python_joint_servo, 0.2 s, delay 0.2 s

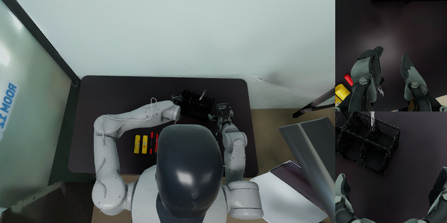R joints -90 -79 94 -126 -76 -4 64, 453 -247 196, 80 13 -59, 15 -99 -1, 121. L joints 6 -72 6 -84 -11 45 -48, 445 0 120, 20 -18 -96, -30 -95 11, 24. Camera 29 35 1310, 36 2 -93, 3 -100 -1
right.servo_j([-1.564, -1.384, 1.637, -2.203, -1.321, -0.071, 1.114])
right.gripper.move(0.121)
left.servo_j([0.112, -1.251, 0.113, -1.460, -0.197, 0.777, -0.843])
left.gripper.move(0.024)

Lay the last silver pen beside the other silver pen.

left.servo_j([0.182, -1.245, 0.118, -1.541, 0.015, 0.666, -0.479])
left.gripper.move(0.026)
